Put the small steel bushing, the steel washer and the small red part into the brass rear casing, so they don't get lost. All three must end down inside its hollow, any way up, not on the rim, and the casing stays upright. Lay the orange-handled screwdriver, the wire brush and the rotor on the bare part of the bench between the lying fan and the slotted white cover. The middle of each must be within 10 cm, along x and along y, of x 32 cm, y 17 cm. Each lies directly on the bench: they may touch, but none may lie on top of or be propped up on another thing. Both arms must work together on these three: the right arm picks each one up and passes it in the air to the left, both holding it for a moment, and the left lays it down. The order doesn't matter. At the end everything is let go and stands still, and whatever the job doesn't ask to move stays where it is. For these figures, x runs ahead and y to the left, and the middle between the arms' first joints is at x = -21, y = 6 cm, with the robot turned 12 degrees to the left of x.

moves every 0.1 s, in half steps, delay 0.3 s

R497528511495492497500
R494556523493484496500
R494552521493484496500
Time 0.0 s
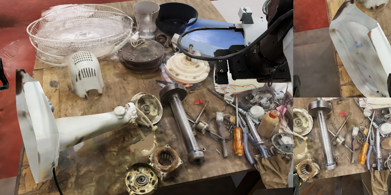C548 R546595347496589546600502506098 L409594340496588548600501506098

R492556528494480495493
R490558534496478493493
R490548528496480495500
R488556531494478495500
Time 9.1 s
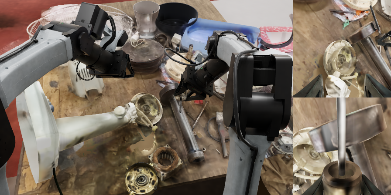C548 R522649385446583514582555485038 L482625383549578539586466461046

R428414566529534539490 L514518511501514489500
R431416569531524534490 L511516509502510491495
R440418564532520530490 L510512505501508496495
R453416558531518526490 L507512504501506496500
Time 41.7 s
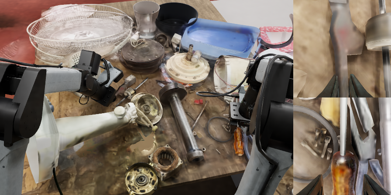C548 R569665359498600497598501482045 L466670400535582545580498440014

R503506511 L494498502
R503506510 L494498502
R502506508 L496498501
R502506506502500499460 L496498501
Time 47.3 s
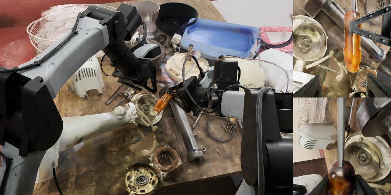C548 R513640378431546556544588482029 L498629371547588501573462443051

R493448517519498501490
R492448515519498501490
R491450513519498501490
R493454512517498501490
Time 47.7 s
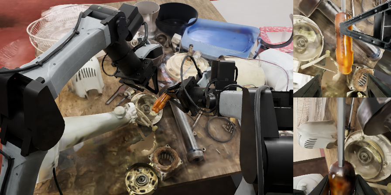C548 R512640378430546555544588482029 L498628370548588499572460443051

R496460507515498500490
R499468504511498501490
R498476501508498500490
R498486499
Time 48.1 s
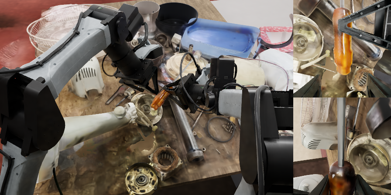C548 R511637380430544556544589485029 L498629370548588499572460443051

R499496496
hold
R499504496
R499502496
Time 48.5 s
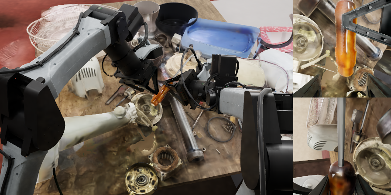C548 R511634381430541558544589489029 L498629370548588499572460443051

R499502496
hold
R499504498
R499504498
R499504498
hold
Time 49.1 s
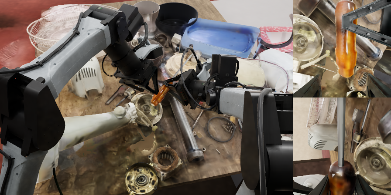C548 R511633380430541558544589490029 L498629370548588499572460443051

L508512500
L518522499502498499500
L523532499
L524536495
L516520499
L511516503
L509516502
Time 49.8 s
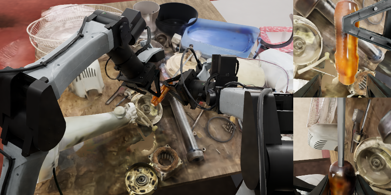C548 R511633380430541558544589490029 L501632370548588499571460443051

L506518500
L508518498
L508518498
L504520499
